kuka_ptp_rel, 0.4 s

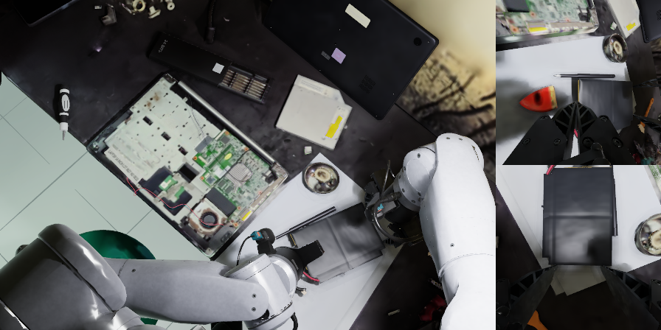R joints -17 -88 -22 -39 8 -30 68, 437 -6 33, -23 8 -97, 40 92 -2, 67. L joints 99 -67 -43 -120 -82 -31 79, 287 63 33, 47 4 -88, 84 -35 43, 0. Camera 92 7 1102, 24 22 -95, 68 -74 0

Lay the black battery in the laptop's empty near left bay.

R: PTP_REL {A1 0.25, A2 0.42, A3 -0.11, A4 -1.21, A5 -0.38, A6 0.94, A7 -0.24}
R: GRIP(67.5)
L: PTP_REL {A1 -0.17, A2 -0.29, A3 0.04, A4 0.08, A5 0.33, A6 -0.06, A7 0.57}
